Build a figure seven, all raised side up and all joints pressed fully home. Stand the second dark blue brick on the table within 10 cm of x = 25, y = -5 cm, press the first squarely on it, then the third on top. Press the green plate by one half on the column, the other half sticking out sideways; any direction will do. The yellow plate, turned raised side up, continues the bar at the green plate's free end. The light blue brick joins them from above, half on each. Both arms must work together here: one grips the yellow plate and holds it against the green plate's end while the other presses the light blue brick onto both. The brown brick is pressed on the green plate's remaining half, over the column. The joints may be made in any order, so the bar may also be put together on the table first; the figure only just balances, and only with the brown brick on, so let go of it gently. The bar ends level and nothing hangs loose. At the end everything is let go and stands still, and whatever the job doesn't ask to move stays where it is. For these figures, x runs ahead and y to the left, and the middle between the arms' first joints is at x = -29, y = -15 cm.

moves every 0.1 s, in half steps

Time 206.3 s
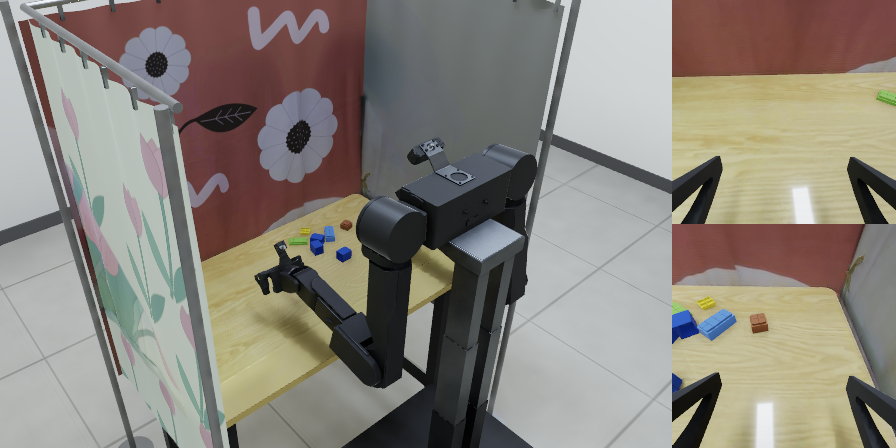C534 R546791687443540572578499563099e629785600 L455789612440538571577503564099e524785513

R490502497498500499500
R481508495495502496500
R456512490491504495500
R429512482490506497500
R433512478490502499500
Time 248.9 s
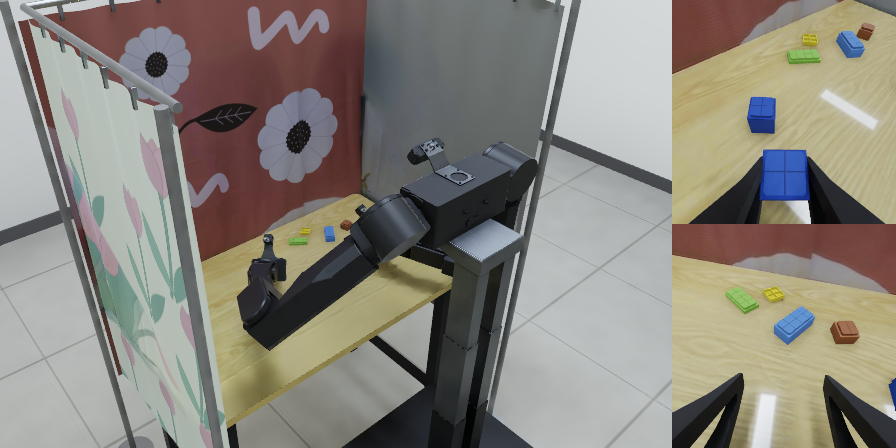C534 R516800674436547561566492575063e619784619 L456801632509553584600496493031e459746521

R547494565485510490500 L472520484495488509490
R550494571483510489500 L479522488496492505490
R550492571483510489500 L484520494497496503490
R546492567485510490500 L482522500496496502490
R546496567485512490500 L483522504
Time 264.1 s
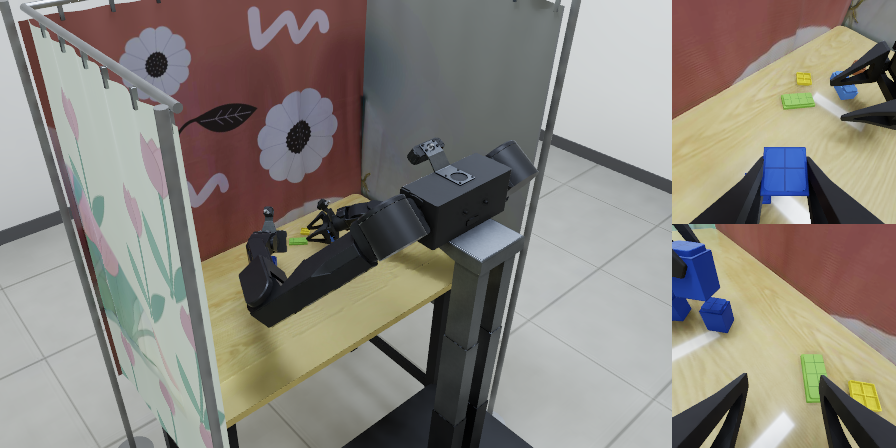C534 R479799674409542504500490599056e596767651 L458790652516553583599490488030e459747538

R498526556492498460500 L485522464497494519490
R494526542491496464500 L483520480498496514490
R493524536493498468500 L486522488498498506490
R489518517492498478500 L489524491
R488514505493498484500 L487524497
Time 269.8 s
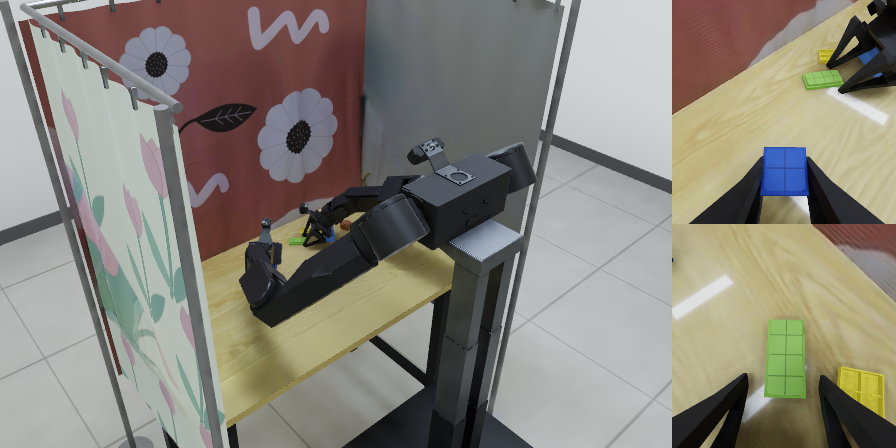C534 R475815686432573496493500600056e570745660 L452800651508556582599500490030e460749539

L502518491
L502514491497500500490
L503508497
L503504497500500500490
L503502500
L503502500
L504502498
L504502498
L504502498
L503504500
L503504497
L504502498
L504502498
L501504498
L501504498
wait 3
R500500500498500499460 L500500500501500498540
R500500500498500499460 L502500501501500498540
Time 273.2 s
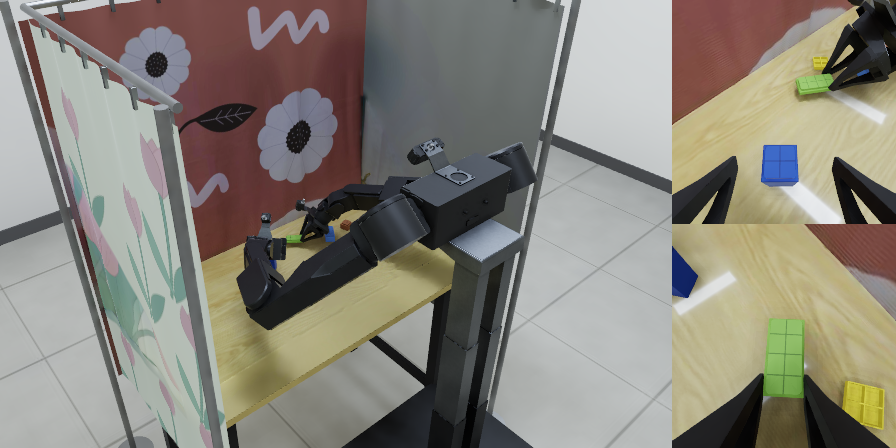C534 R474810683434574494490500600030e573749659 L452793648509556582599500489075e458747534

R539482472499494504490 L490492453500494500481
R541490451501488506490 L490512437502490501481
R536494454502490504490 L488528430498490499490
R534492453501490506490 L488528436497492500500
R538488451500488503490 L485516449502492501500
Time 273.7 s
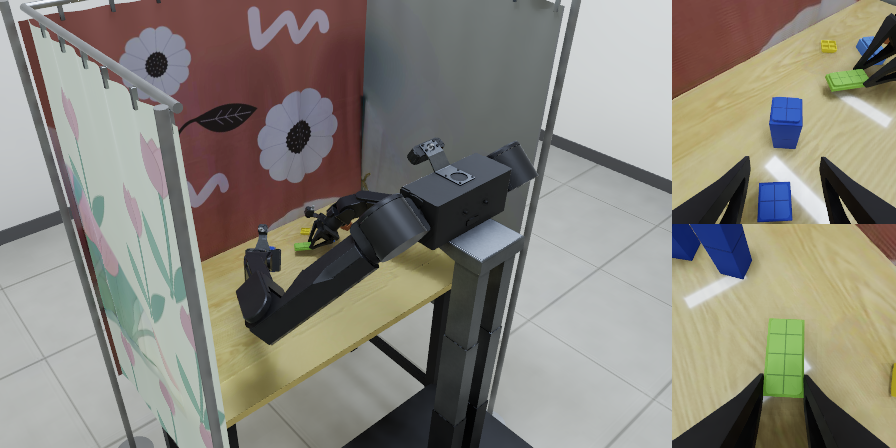C534 R482809670434574487481500598030e586759656 L450797637504556583600500496054e459748524

R546492447500488503490 L488516449502492501500
R535496467500492503490 L487520456497492500500
R535496464500492503490 L492520472
R540494455502490501490 L495516491
R545492443502488501490 L492522494
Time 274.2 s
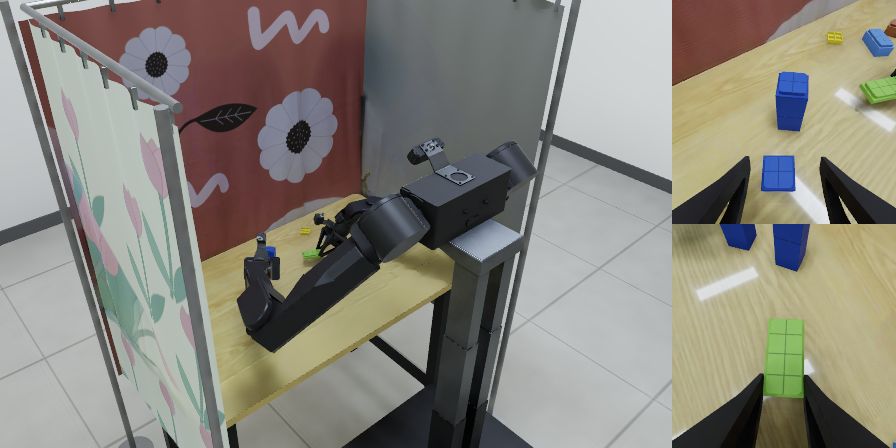C534 R489808659434573482473499596030e595765653 L449800631501555583600500499054e460748519

R537502458500492500490 L492524491
R536500460499492502490 L498522493
R541498454500488500490 L504518498
R547500443500486500490 L506520499
R536504460500492500490 L505518497
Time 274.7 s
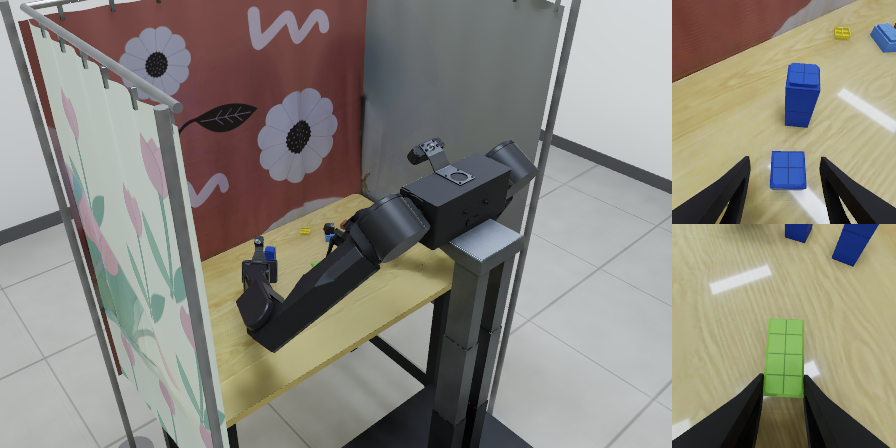C534 R497808644436573475463500593030e604770648 L447802631499555583600501501054e460749520

R529504465500492500490 L505516497
R526504469502492501490 L505512497
R526506469500492500490 L505512497
R519518477 L507510498
R506522489 L505510497
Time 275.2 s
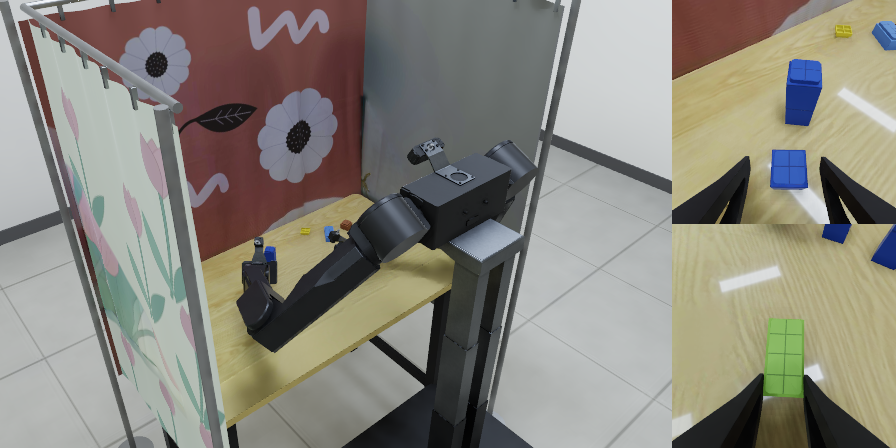C534 R500809636437572471458500591030e607772646 L447803631499555583600500501055e460749520

R503516500 L505508497
R501518498 L503506497
R499520502
R499520502
R494514501
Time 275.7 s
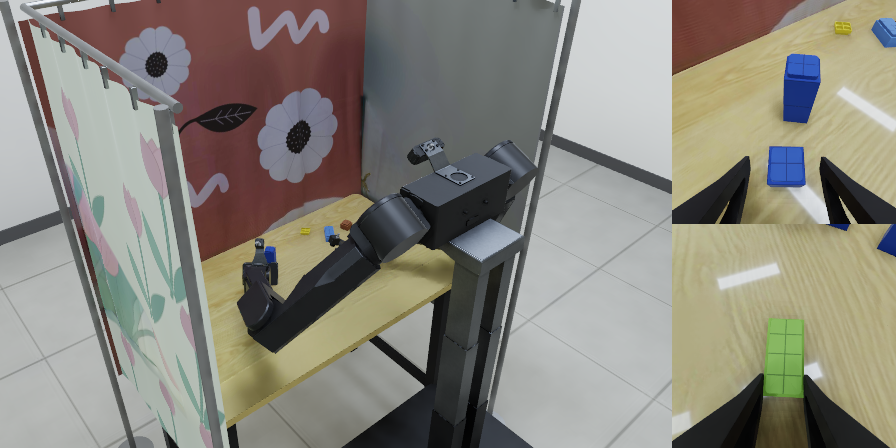C534 R501813637438573472458499591030e607772646 L447804631499556583600500501055e461749520

R491508498
R494506495
R494502498
R494502498
R493504499
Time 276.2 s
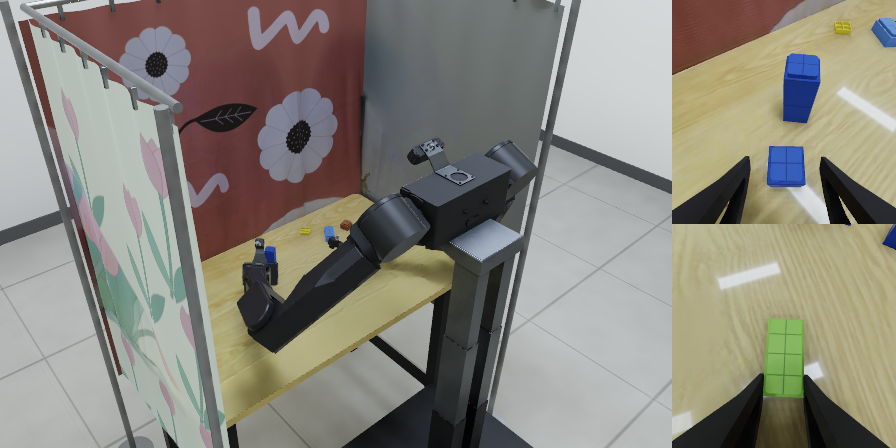C534 R500814636438573471458500591030e606772646 L448804631499556583600500501055e461749520

R493506499
R493506499
R493502499
R493500499
R493498499
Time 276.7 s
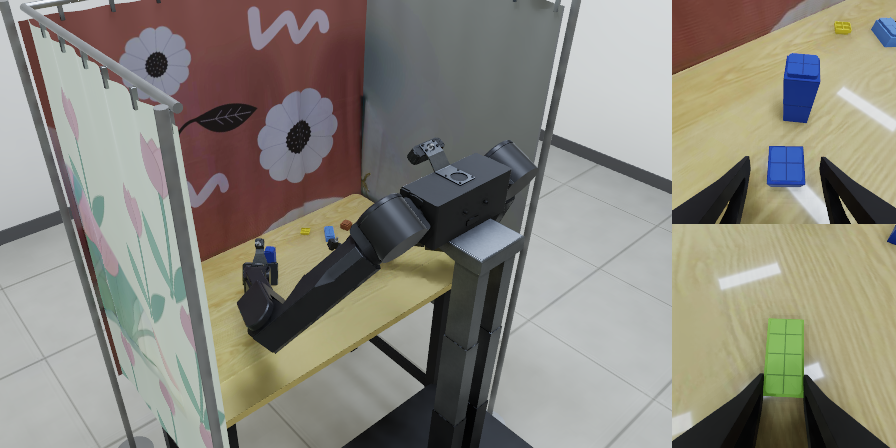C534 R500815636438573471458500591030e606772646 L448804631499556583600500501055e461749520

R496500502
R496498502
R496498502
R496498502
R497498500
hold
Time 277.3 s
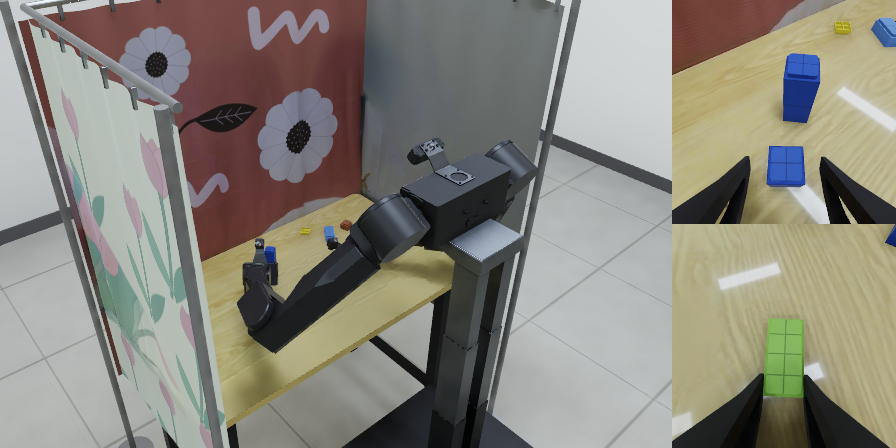C534 R499815636438573471458500591030e605772646 L448804631499556583600500501055e461749520

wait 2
L502502501
L500504503
L499512507
L499520510
L498520512
L497514513
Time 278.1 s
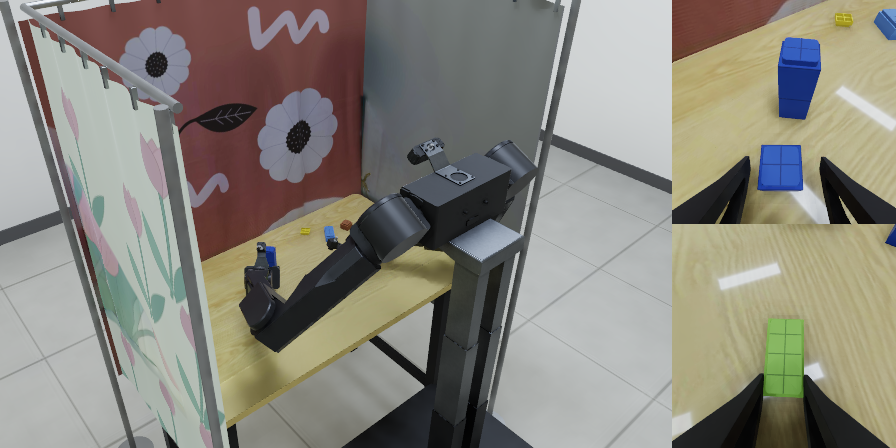C534 R499815636438573471458500591030e605772646 L449809632500556583600499500055e462751522

L492508509
L492504506
L492498506
L492494506
L494492508
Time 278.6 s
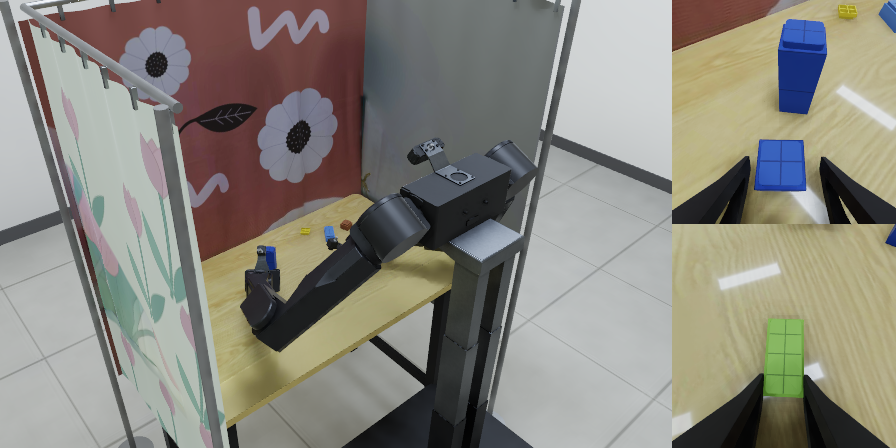C534 R499815636438573471458500591030e605772646 L449812632500557582600499501055e462752523

L494490508
R499500502500498500540 L494490508503502503460
R499500502500498500540 L495488509503502503460
R499502502501500498540 L492490506502500501460
R501504498501500498521 L492486509502500501470
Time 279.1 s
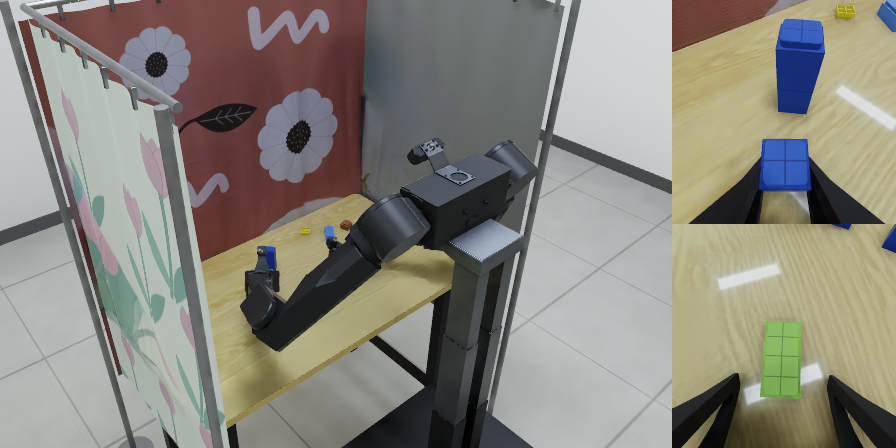C534 R499815636438573471458500591071e605772646 L449812632500556583600500500031e462752524

R503504497500500500506 L494488508502500501470
R504504498 L496492505502500501470
R503504500
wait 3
R504494501
R509488502
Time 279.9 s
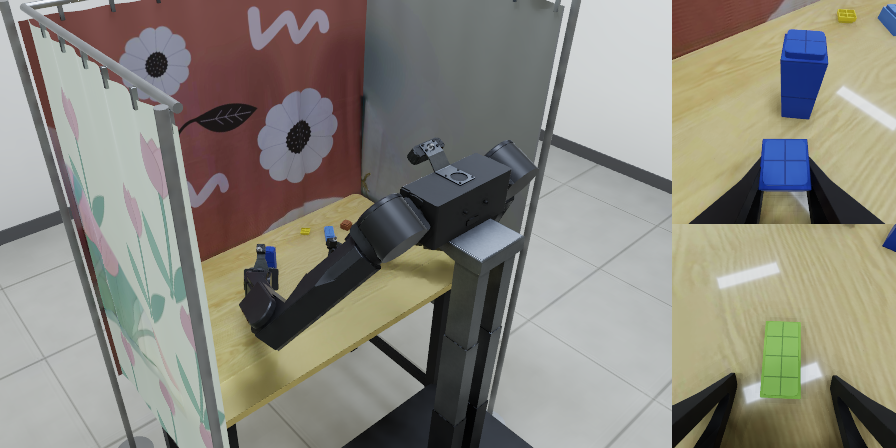C534 R499815636438574472458499591074e605772646 L448811633500556583600500500031e462751524

R518472507 L500492500
R526460509 L500486500
R523458532500506500500 L500464500
R521466556501512498500 L498446499
R502478572503518500500 L494434495
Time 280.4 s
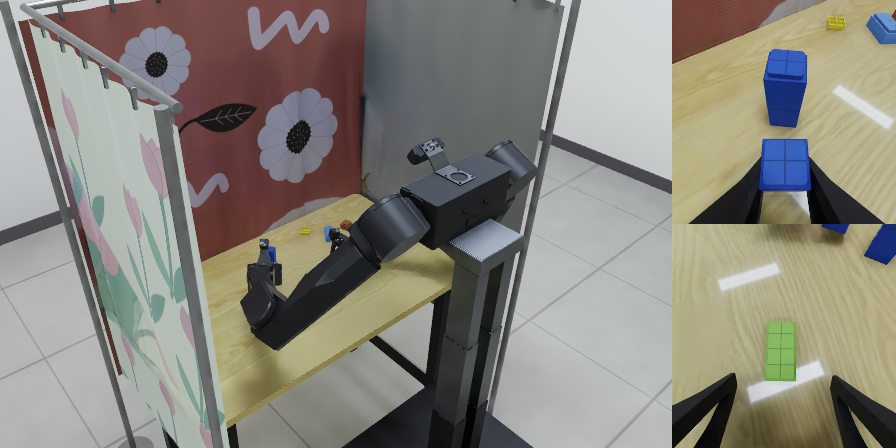C534 R501807639438573473461501592074e607771647 L451806634502557582600498499031e461751523

R487486581502522501500 L482432490
R483490577502520501500 L482440493
R480498580501520498482 L490446502
R479502576501522498481 L495450509503502503490
R474502585501524498489 L497450510
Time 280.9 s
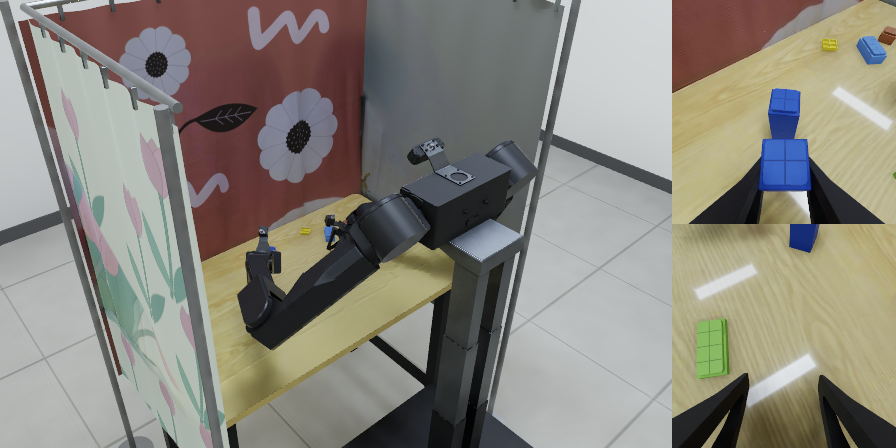C534 R497807657434574486478500598054e605768651 L451795635502556583600499498031e460748521

R478496552499514502500 L491462505502502504490
R475496549499514502500 L499460517503506503490
R474498562500520500500 L504460527500506503490
R470498577500524500500 L511452543502508501490e497500531
R476492553499516502500 L516464534503508500490e501504527
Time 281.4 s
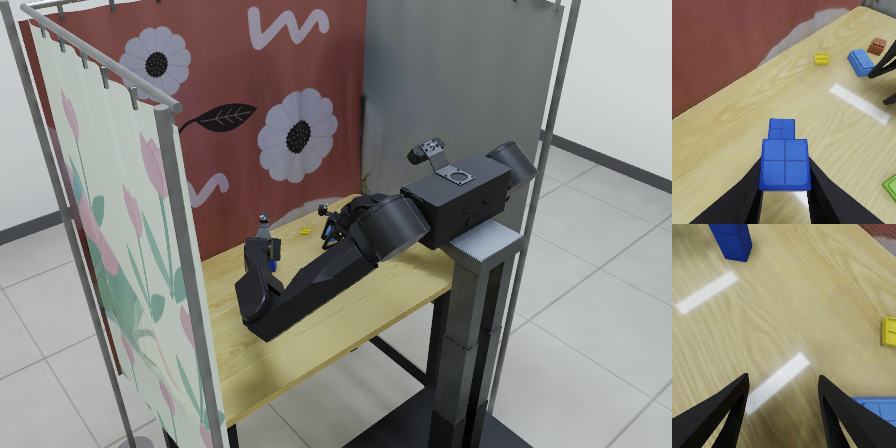C534 R491806671433574496493499600054e598765653 L452787640506557582600500493031e458746525

R479498550500516500500 L516478534504504498490
R476500560500520500500 L505488522500504500490
R470498574497522500500 L503484528
R478492555499514502500 L499488523
R481496554500516500500 L500504513
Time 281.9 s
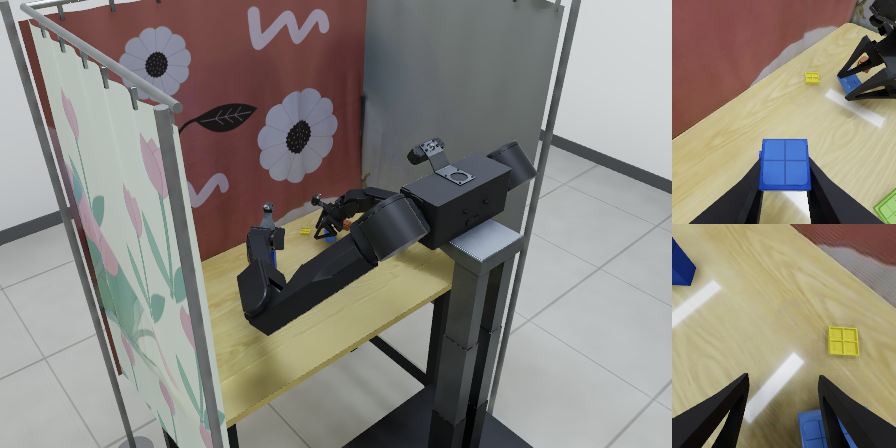C534 R486805685432573506507499600054e591761656 L455783647508555583599500490031e458747530

R480502556500518500500 L492514506
R479506553497518497500 L489514507
R480494546498514499500 L492508509
R484494538499510502500 L495506509
R489502532499510502500 L494508508
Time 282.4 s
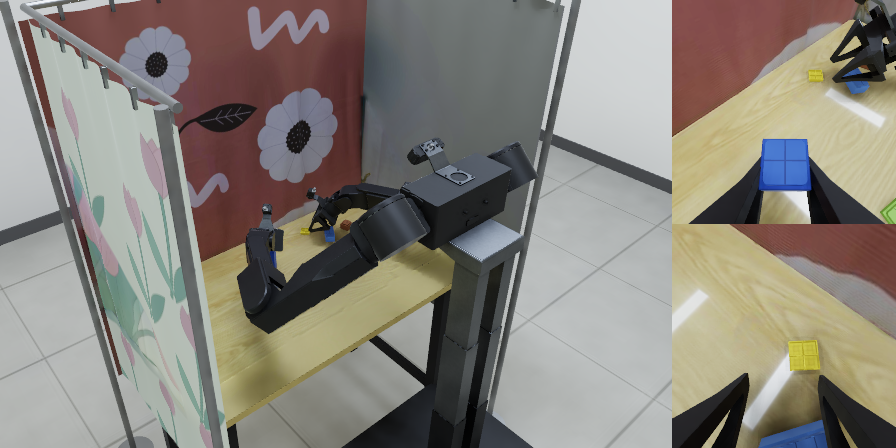C534 R482805694433573513518499598054e584757658 L454785648508556583600500490031e458747532

R493504528498510499500 L494508508
R492500522498506499500 L494506508
R490496518500504500500 L496506505
R491500514 L495504503
R492508506 L497504503
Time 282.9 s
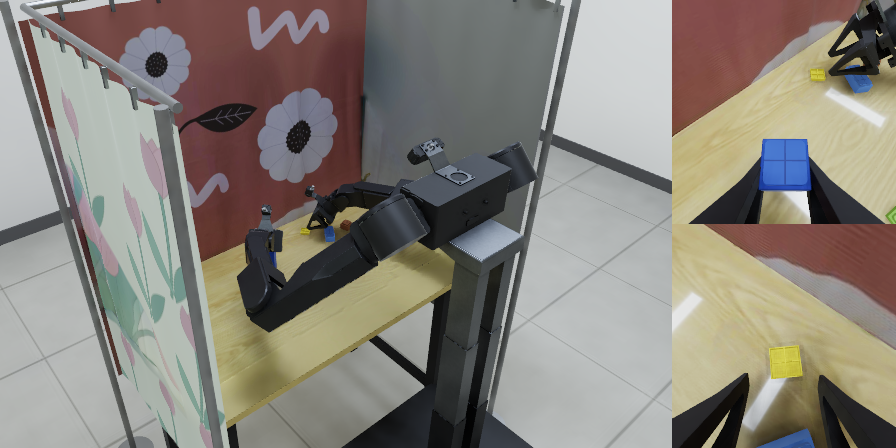C534 R480807699434574516523499597054e580753659 L453787649508556583600500491031e458747533

R492512504 L496502505
R492510504500502500500 L496502505
R495504503 L497502503
R496500499
R497496500
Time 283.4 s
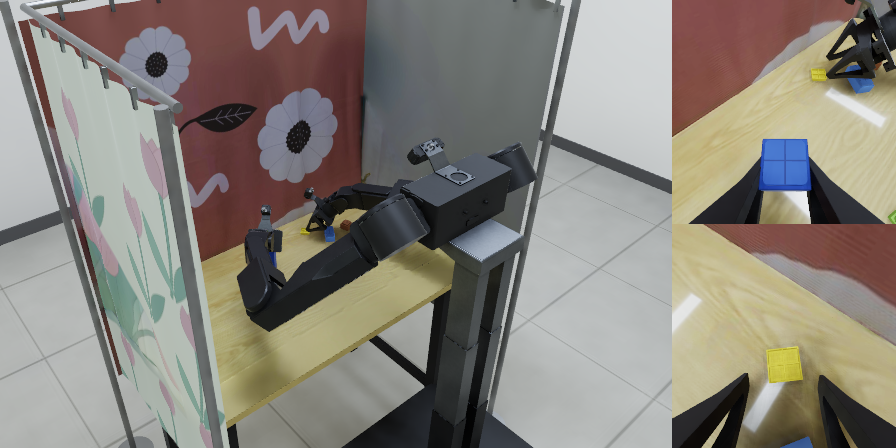C534 R480809700434574517524500597054e578753659 L453787649508556583600500491031e458747534

R497496500
R497496500
R496496502
R497496500
R497496500
R497498500
hold
L499500502
R499504502 L499502502
R497510500 L499504502500502500490
R497514500 L499508502
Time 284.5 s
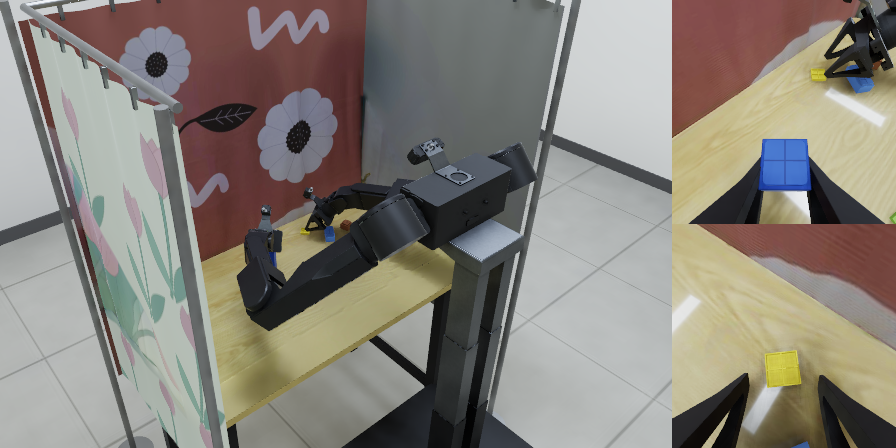C534 R479809700434573517524499597054e577752659 L453787650509556583599500490031e458747534

R496516499 L493512502
R494518501 L495512503499502502490
R499514502 L496508502
R499514502 L496506502
R499516502 L496506502
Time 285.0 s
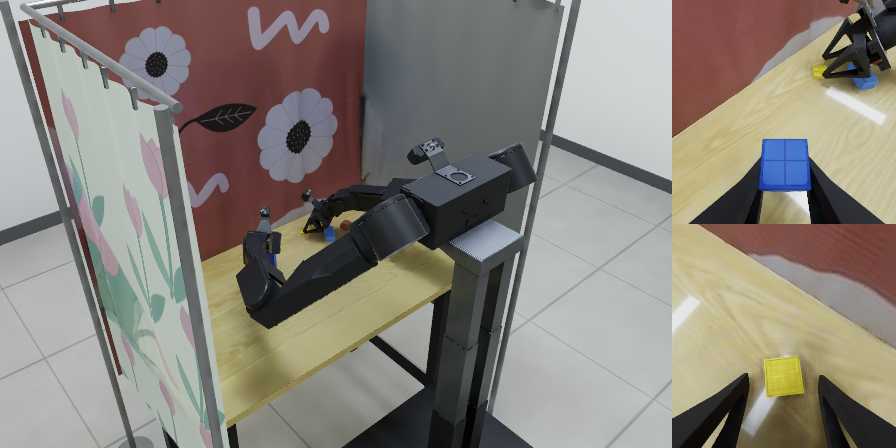C534 R477811700434573517524499597054e574750659 L452789650509556582599501489031e458747536

R500514500 L499506502
R501512498 L499506502
R502512501 L499504502
R502512501 L497506500
R502510501 L500504500
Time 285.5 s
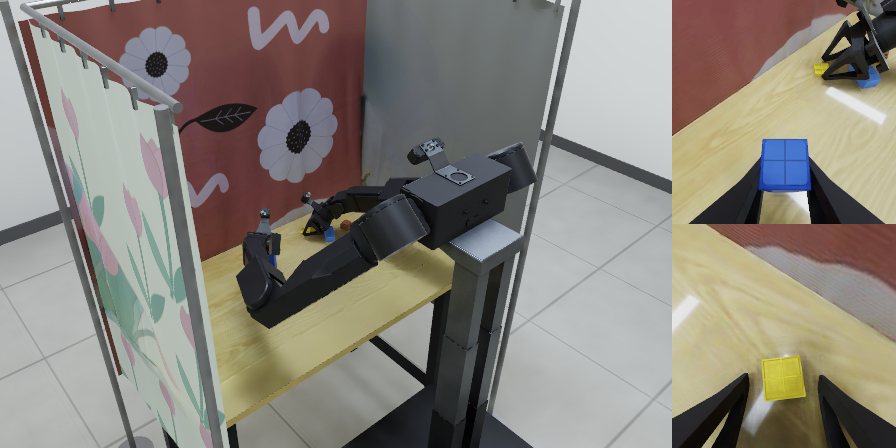C534 R477814700434573517524499597054e571748659 L451791650509556582599501489031e459747536

R501506498
R503506500 L500502500
R503504500
R503504500
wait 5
L500502500
L501504498
L501506498
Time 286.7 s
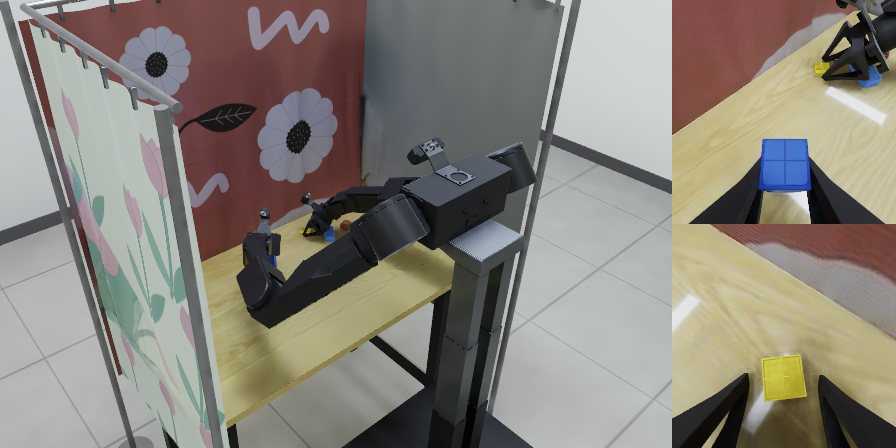C534 R477815700434573517524499597054e571747659 L451791651509556582599501489031e459747537

L501506498
L503508497
L503508497
L503508497
L503508497
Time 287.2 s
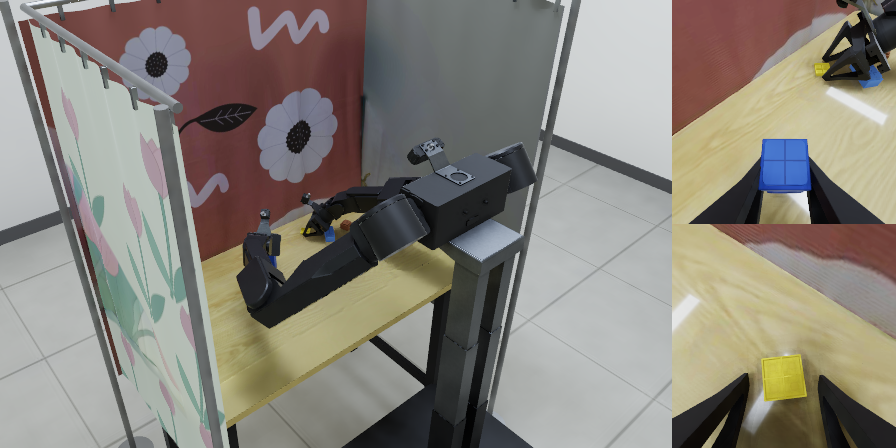C534 R477815700434573517524499597054e571747659 L451791651509556583599501489031e459747537

L502512494
L504516493
L503528487494500498490
L503536481491498498490
L502546478488498498490
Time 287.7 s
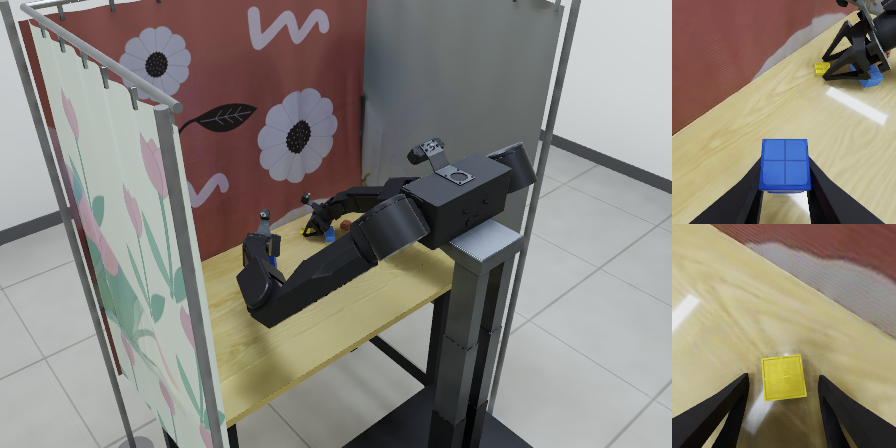C534 R477815700434573517524499597054e571747659 L451792651509555583599501488031e459747537

L505558473485498496490
L504542480490498497490
L503528487494498498490
L505542478488498498490
L505556473486498498490
L505556473487498497490
L506552474487498497490
L505550475488498498490
L506530487494500498490
L504510498500500500490
L503510497
L504512495
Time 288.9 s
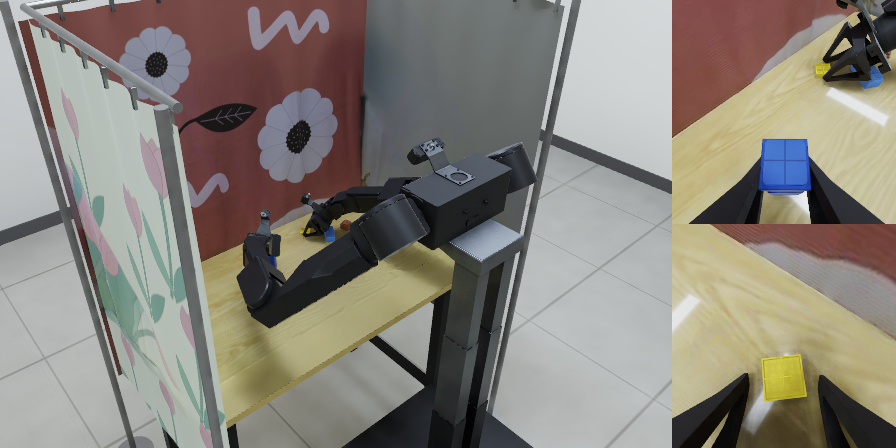C534 R477815700434573517524499597054e571747659 L451792651509555583599502488031e459747537

L505512494
L505514494
L505514494
L505514494
L505512494
L505512494
L505512494
L505512494
L505512494
L505512494
L504510495
L502510494
L502510494
L502510494
L502510494
L502510494
L502510494
L501508496
L501506496
L500500497
L500492500500500500490
L500484500
L499478502
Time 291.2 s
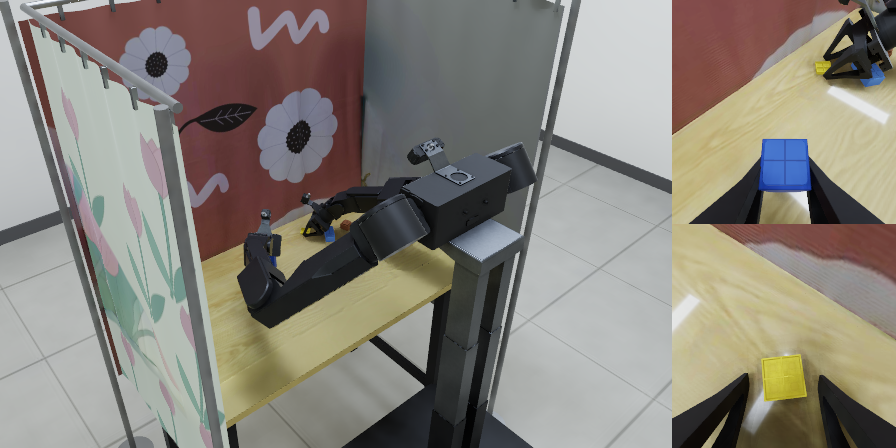C534 R477815700434573517524499597054e571747659 L452792651508556582599502489031e459747537

L499472494
L499468489
L499468486
L490470481503498500490
L479476488
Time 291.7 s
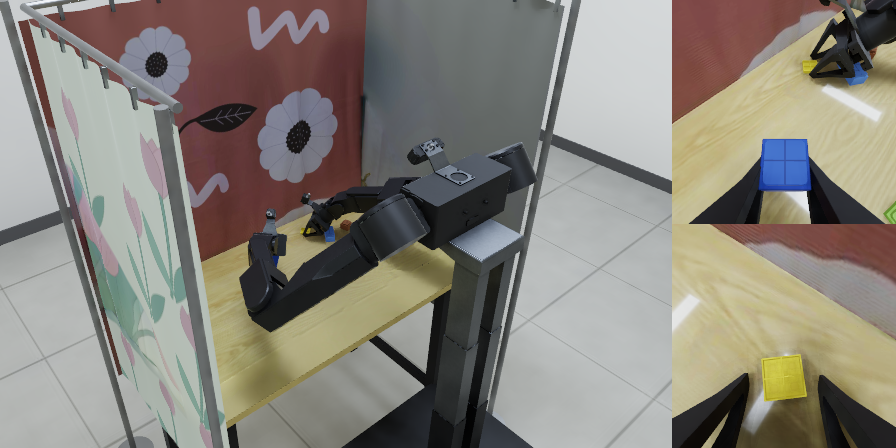C534 R477815700434573517524499597054e571747659 L456791649511557581599499487031e459748535

L477480496503496503490
L475484502505496504490
L478484505506498502490
L478486505
L476486504
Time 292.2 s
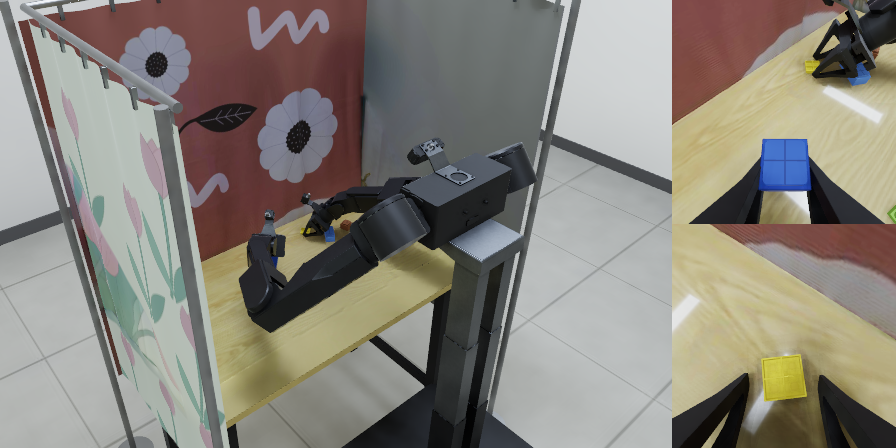C534 R477815700434573517524499597054e571747659 L455791649510556582599500488031e459748534

L478482505
L479480506
L481480505
L481480505
L481480505
L482482506
L486486504
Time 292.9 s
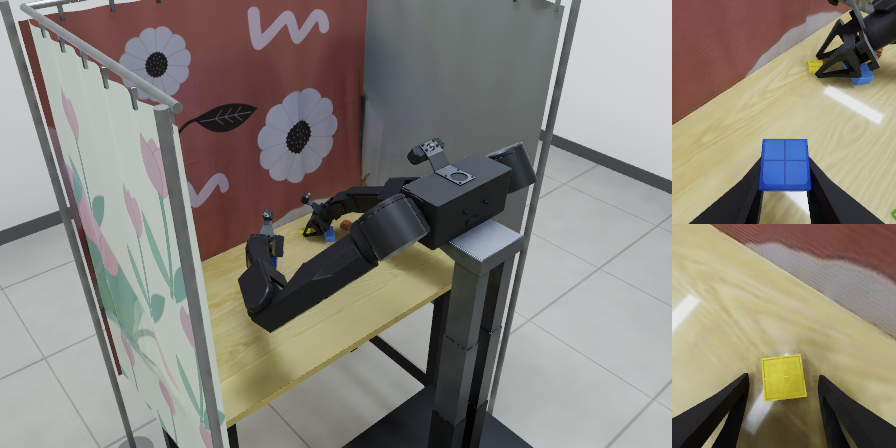C534 R477815700434573517524499597054e571747659 L454791649510556582599499489031e459748534

L491486505
L495486503
L497488503
L499492502
L499496502
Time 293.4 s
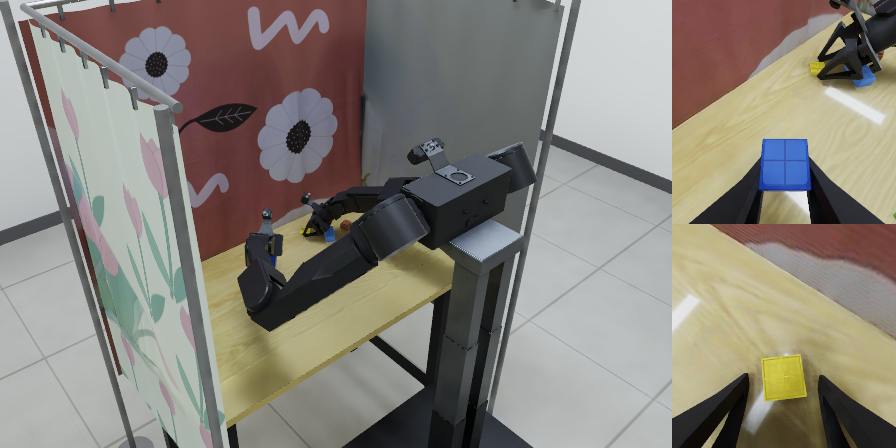C534 R477815700434573517524499597054e571747659 L453791649509556582599500489031e459748535

hold
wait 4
L500502497
L500504497
L500506497
L501510498
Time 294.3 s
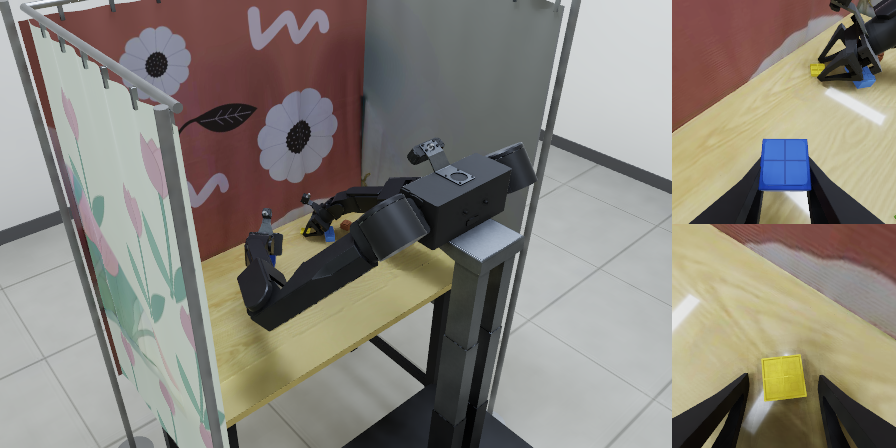C534 R477815700434573517524499597054e571747659 L453790649509556583599500489031e459747535

L503512497
L503512497
L503514497
L504514495
L505514497
L506524492497500497490
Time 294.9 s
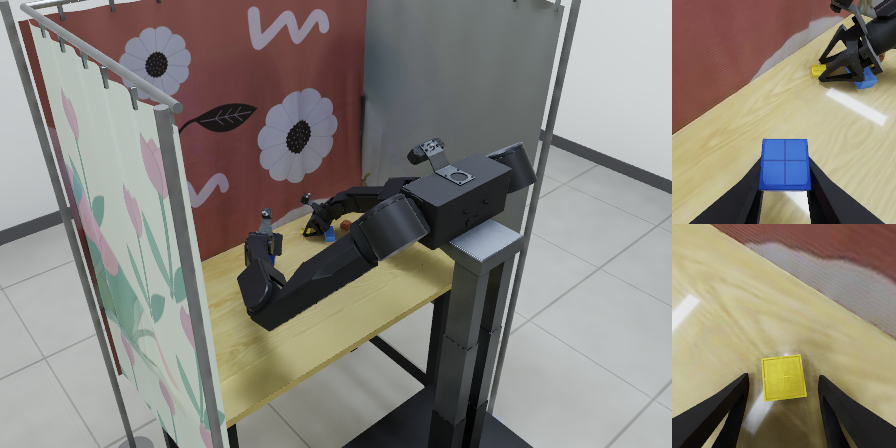C534 R477815700434573517524499597054e571747659 L453790649509555583599501489031e459747535

L505534488494500498490
L503542487491500498490
L505546488490498497490
L505550491488498495490
L502558488487500497490
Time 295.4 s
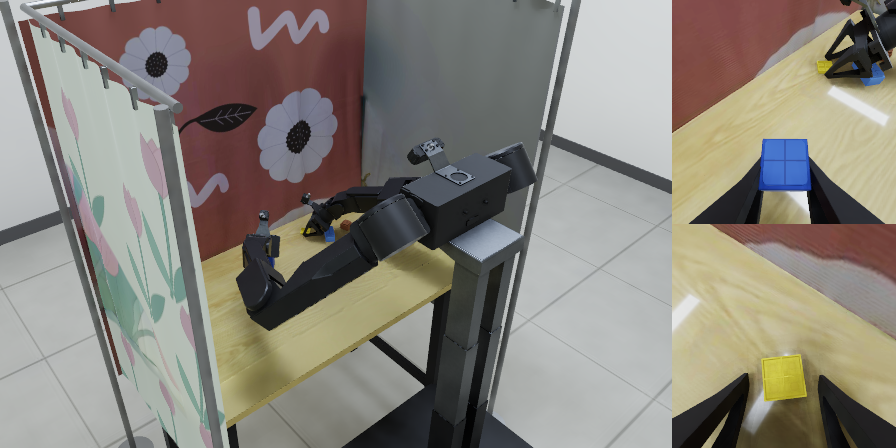C534 R477815700434573517524499597054e571747659 L450792649507556583600501490031e459747535

L508556494487500497490
L508552496487500497490
L508552494490500497490
L505550491490500497490
L505536494491500498490
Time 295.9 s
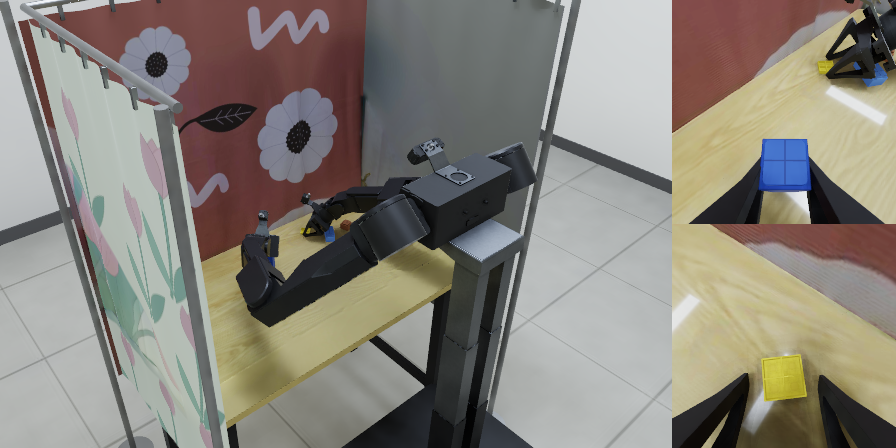C534 R477815700434573517524499597054e571747659 L450793651509556582599500489031e459747538

L506518499496500499490
L508532494493498499490
L509548486488498498490
L512548486490500497490
L512544486490500497490
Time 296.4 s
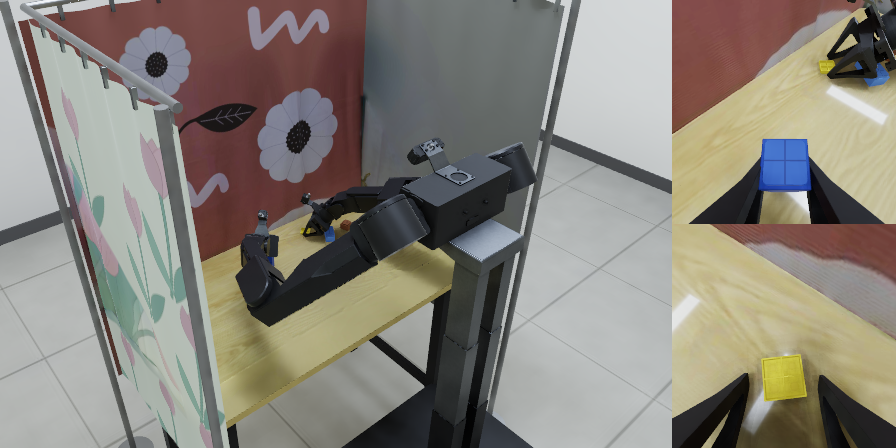C534 R477815700434573517524499597054e571747659 L449793651509556582599500489031e459747538

L510540488491500498490
L510520498496500499490
L511500506500500500490
L511500506
L515506504
L513506503
L513508503
L513508503
L513508503
L513508503
L512504505
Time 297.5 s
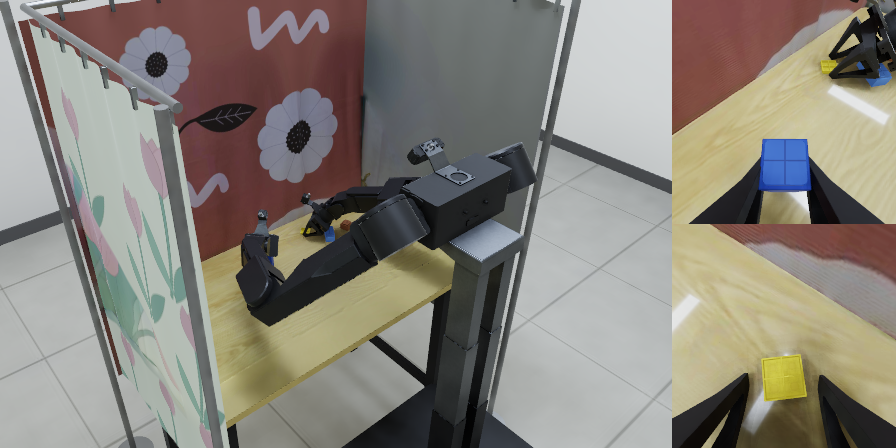C534 R477815700434573517524499597054e571747659 L449793651508557582600501490031e459747538

L510504503
L507504501
L504504498
L500504497
L503504497
L500504497
L503504497
L500504497
L501504498
L500504497
L500504497
L500504497
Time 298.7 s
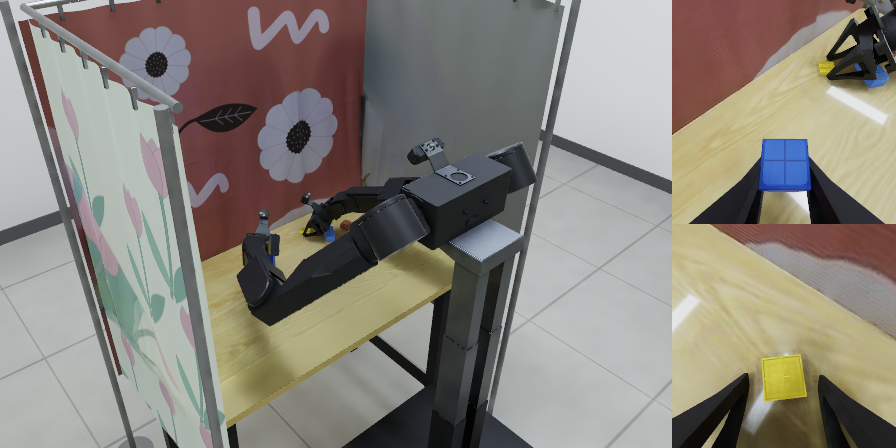C534 R477815700434573517524499597054e571747659 L450793652508556582599501490031e459747539

R500500500500502500460 L500504497498500499540
R500500500500502500460 L500504497498500499540
R497496500499500502460 L500502497500500500540
R498498499499500502469 L496494502502500501520
R500500500500500500469 L495492503502500501505
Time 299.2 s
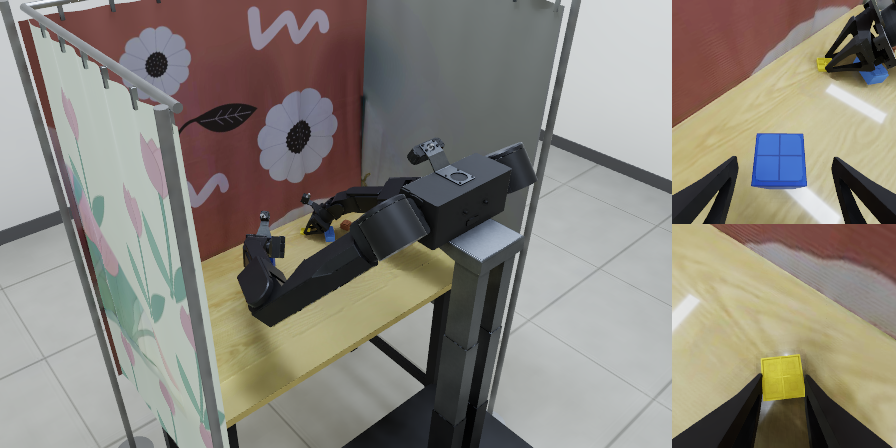C534 R477815700434573517524499597032e571747659 L451794651509557582599500489074e459748538

R500500500500500500469 L495494503
L495492503
L496492502
L496496502
L496496502
L497488500
L494482498
R500488500 L497464495
R500476500 L492446491
R497452500 L489436485507502504500
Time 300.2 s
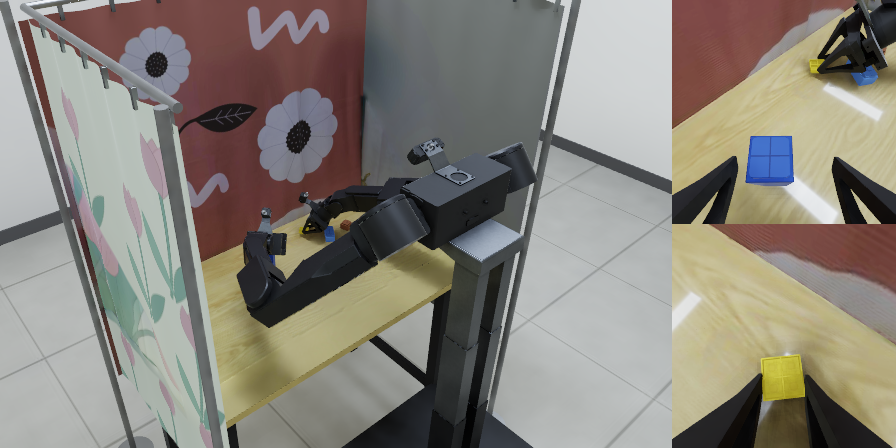C534 R475812698435574516523500597032e572749659 L452790650510558581599500488074e458747537

R506440505499500502490 L490436487511506506500
R515446504491502505490 L503452487514514509500
R514458493484502510490 L513464490519522511500
R519476471475500511490 L516480487520526514500
R526488459468500510490 L514486486520528517500
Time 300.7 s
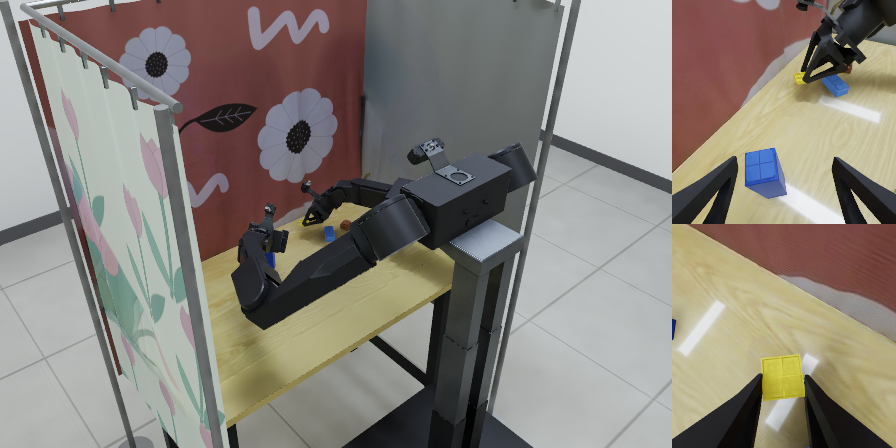C534 R476802694432573506523513596032e578753658 L456781648520547586596509473074e456744532

R531490463467502512490 L514492483518528515500
R529484465466502513490 L513496485517528514500
R528480463466500513490 L508496484517526517500
R528482463466500513490 L510494485518526515500
R526484462466502513490 L513494485518528515500
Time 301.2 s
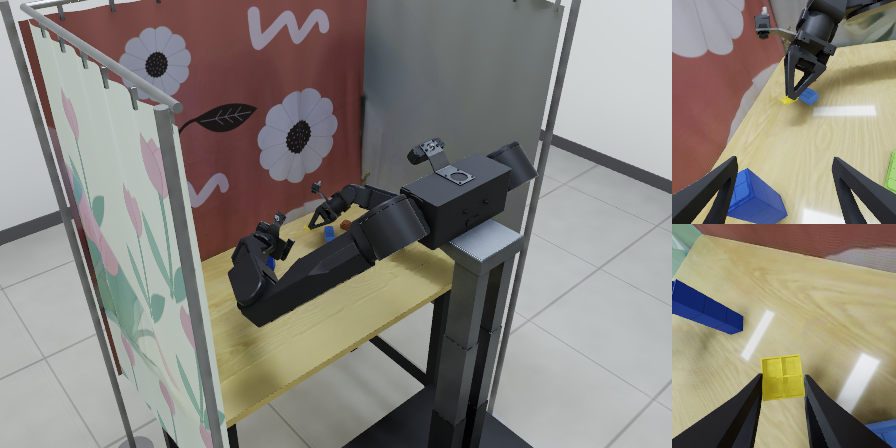C534 R482798681424562480518550585032e586763651 L464780645541533585580532449074e455741532

R526488459466502513490 L512496486520528514500
R524484452466500513490 L512494486520528514484
R524484452464500512490 L512496486517526514484
R518480450464500515490 L514496486518526515491
R512480445464498515490 L514494486520528517500
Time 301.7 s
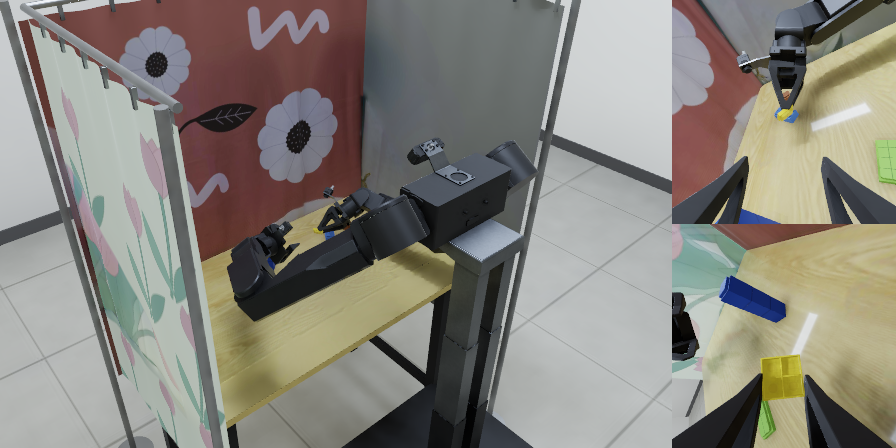C534 R489794670419545462512576564032e592771643 L471779641561523576558552438057e453738535

R510480441464498515490 L517494486518528515500
R513480443464500515490 L515494489518528515500
R516480443463500513490 L517494488520528514500
R516482443463498513490e524522465 L519496493520528514500
R515478445463498516490e529518472 L523496491518530515500
